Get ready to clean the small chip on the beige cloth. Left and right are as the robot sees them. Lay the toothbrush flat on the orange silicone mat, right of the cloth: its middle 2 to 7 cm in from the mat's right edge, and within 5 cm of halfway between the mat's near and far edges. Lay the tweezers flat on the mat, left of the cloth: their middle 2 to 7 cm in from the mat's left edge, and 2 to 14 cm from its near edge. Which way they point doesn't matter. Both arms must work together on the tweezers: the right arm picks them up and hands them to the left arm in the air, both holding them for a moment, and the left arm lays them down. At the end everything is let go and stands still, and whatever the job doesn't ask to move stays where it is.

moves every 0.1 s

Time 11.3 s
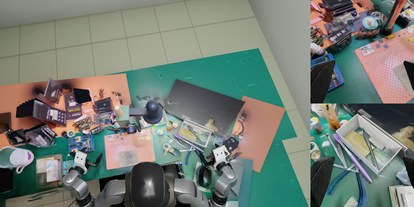C572 R566746268468558575593503537083e567738201 L427747263530557577594493468082e431744199

R501505499500497499460
R502509499500494498460
R505521497500485494460
R507530495501479491473
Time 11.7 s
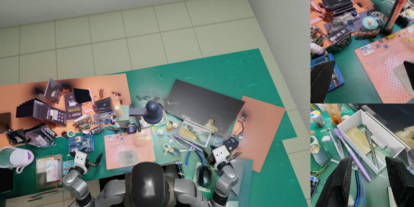C572 R567750267462559571589501546034e566738200 L427747263530557577594493468082e431744199

R509541493501471488485
R509547492502467486495
R510547492501467486500e511496512
R508544491501469487500e514494516
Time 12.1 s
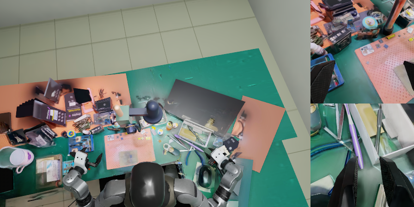C572 R570765265449565557567488574024e567738202 L427747263530557577594493468082e431744199

R506531493500477491500
R503522494501484494500
R502509497500492496500
R501503498500496497500e504494501
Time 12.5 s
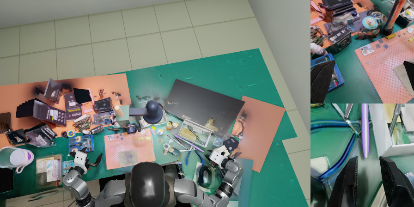C572 R572773263444568547552485584024e569738205 L427747263530557577594493468082e431744199

Re504493499
R500497501
R499496503
R500496503
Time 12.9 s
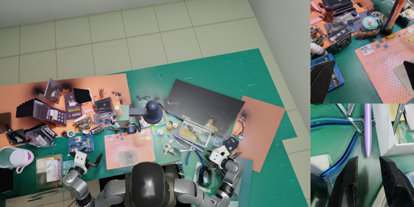C572 R572774262444569546551486585024e570736205 L427747263530557577594493468082e431744199

R500496502
R500495502
R500495502
R500495503
R500495503
R500495503
R500495503
R500495503
R500496502
R500497501
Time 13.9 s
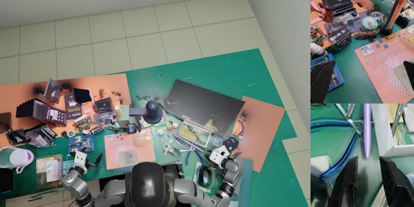C572 R571773263444569546551485585024e570736205 L427747263530557577594493468082e431744199

R501498501
hold
R501499501
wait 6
R499502502
R497504504
R491512507
R485520508e500501502
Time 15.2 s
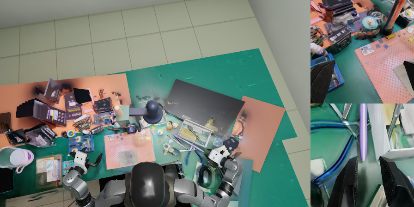C572 R570774265445568548552483584024e570737206 L427747263530557577594493468082e431744199

R482523509498500501500e500502503
R483521508
R485516507
R488515505
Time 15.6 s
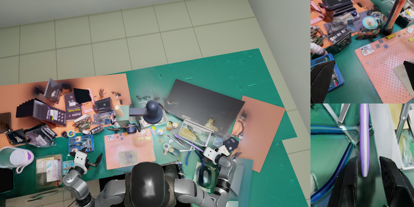C572 R566780268444568548552484584024e570738207 L427747263530557577594493468082e431744199

R491512502
R493509501
R495506501
R496504500
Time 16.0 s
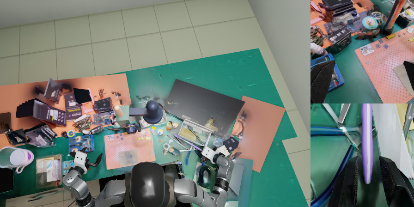C572 R564782269444569547552484584024e570739208 L427747263530557577594493468082e431744199

R497504500500500500477
R497503500500500500477
R497503499500499500488
R497503499499499500489
R497503499499499500489
R497503499499499500489
R497503499
R497503499
R497503499
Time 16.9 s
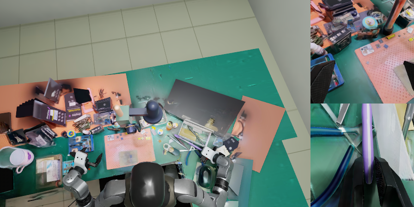C572 R564782269445568548552484584012e570739208 L427747263530557577594493468082e431744199

R497503499
R497503498
R498502498
R498501499
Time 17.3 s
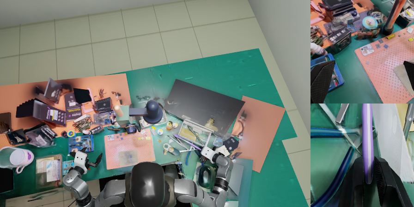C572 R564782270444568547552484584012e569739208 L427747263530557577594493468082e431744199

R499501499
R499501499
hold
R499501499
R499501499
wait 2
R499498498
R499495498
R496487498
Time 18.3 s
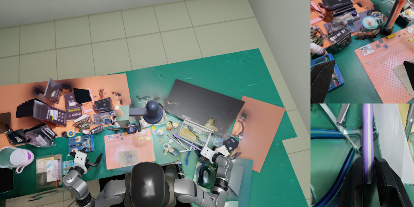C572 R563782269444569547552484584012e569739207 L427747263530557577594493468082e431744199

R495480497
R485475499500499502490
R476472504500498504490
R460477506498496506490
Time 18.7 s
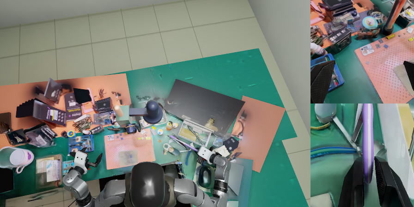C572 R556776268441568543549489586012e570737205 L427747263530557577594493468082e431744199

R450482507496495507490
R441489506494494508490
R437493504492493509490
R437496502492495508490
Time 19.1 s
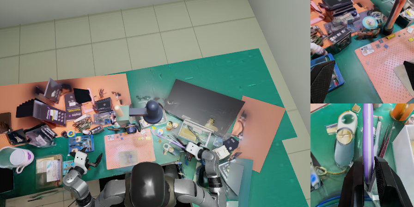C572 R537771270432565535544498590012e571738209 L427747263530557577594493468082e431744199

R438498500492496507490
R440502496493499504490
R441505494494501501490
R445509490495504498490
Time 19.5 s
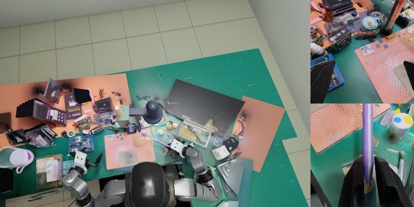C572 R516771271430564531543504590012e568744219 L427747263530557577594493468082e431744199

R448512489495505496490
R458516488496505495490
R466519490497504494490
R480521493498503495490
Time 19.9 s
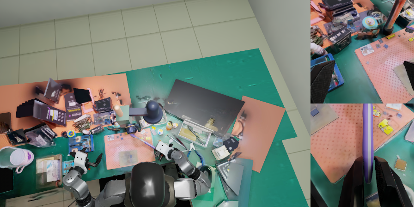C572 R501776268434568532549506587012e559752225 L427747263530557577594493468082e431744199

R486520496499501497490
R495518499
R496513500
R497508500
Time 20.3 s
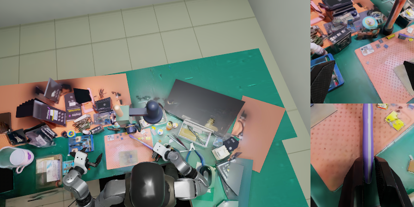C572 R500781268436570532550506586012e557754224 L427747263530557577594493468082e431744199

R498505500
R498502500
Re504497502
Re504497502
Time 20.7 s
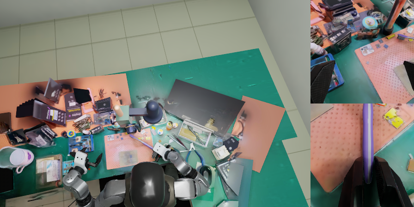C572 R500783268437570533551504586012e558753224 L427747263530557577594493468082e431744199

R497500498
R496499499
R497499499
R497499499
R497499499
R497499499
R497499499
R497499499
R497499499
R497499499
R497499499
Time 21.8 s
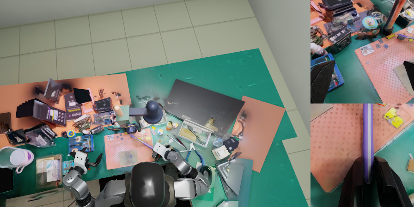C572 R500783268437570533550504586012e558753224 L427747263530557577594493468082e431744199

R498499499
hold
hold
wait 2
R499499500500500500516
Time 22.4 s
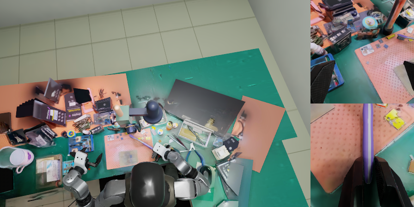C572 R500782268436570533550504587012e559753224 L427747263530557577594493468082e431744199

R500499500500500500516
R500499500500500500513
hold
hold
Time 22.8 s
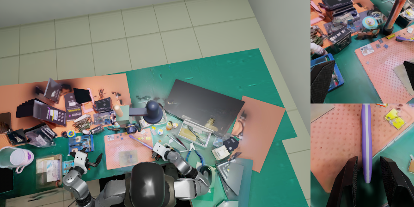C572 R500782268436570533550505586026e559753225 L427747263530557577594493468082e431744199

hold
hold
hold
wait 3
R499496500500500501500
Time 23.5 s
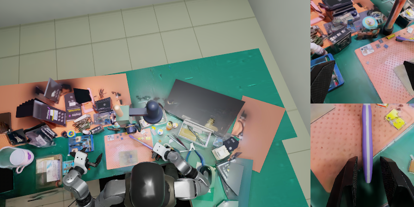C572 R500782268436570533550505587026e559753225 L427747263530557577594493468082e431744199

R499493500499500502500
R503485501498500503500
R509479505498501504500
R520477509498502503500
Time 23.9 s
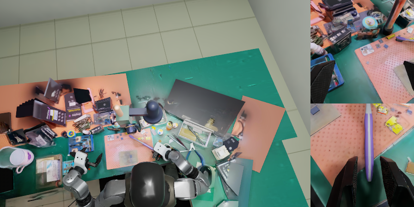C572 R500777267433568530549509587026e559752226 L427747263530557577594493468082e431744199

R530478512497502501500
R542483517497503498500
R548486519498503496500
R553491519499507494500e529471495
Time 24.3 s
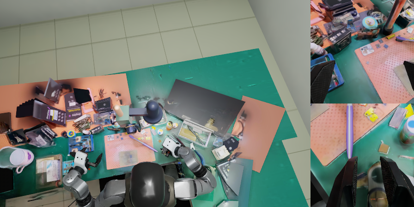C572 R514773271436572528550510586026e566747227 L427747263530557577594493468082e431744199

R553492517501509492500e525471490
R552493513503513490500
R552494513506516488500
R549495511507516487500
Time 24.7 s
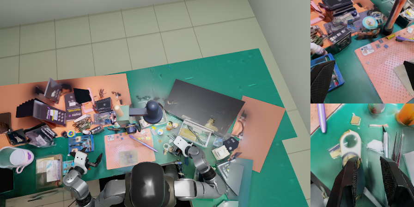C572 R530772273448578535561505579026e572739222 L427747263530557577594493468082e431744199

R546494511508515486500
R537494511507512489500
R529495510506510491500
R519495508504507494500
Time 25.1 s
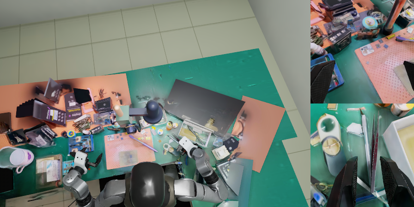C572 R538772274460581543569495572026e573737218 L427747263530557577594493468082e431744199

R514496507503504496500e503494498
R511497506503503497500e503494498
R508497505502503498500
R507497505502503499500
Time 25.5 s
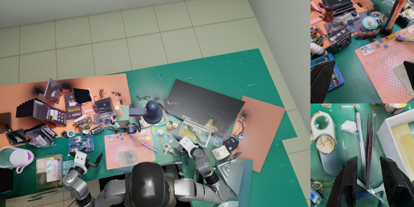C572 R540772275463581545570493571026e574736217 L427747263530557577594493468082e431744199

R508497505502503499500
R507497505502502499500
R507497505502502499500
R508497505502502499500
